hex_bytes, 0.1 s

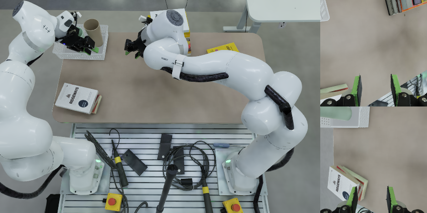R -131 915 664, -54 82 18, 84 54 4, 46. L -316 912 678, 53 84 10, 84 -52 -15, 45. Camera 1171, 0 92 40, 100 0 0

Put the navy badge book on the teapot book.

7817B185E80480581878C7997797E07FA7F2805795
